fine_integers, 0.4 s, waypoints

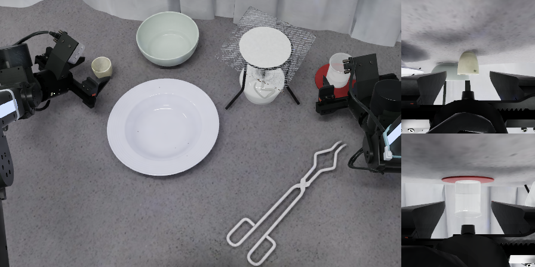R 597 -262 44, 92 18 -34, -20 98 0, 79. L 631 262 48, 65 -57 -49, 66 75 0, 78. Camera 3 -3 877, 49 4 -87, 0 -100 -4
59733,-26169,4422,-1918,19119,1286,7894,63110,26219,4758,7504,19804,-4342,7798

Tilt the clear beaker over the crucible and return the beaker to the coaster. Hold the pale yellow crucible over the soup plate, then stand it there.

61602,-25825,2926,-1789,19129,1283,7080,64643,24992,3550,7343,19948,-4301,6620
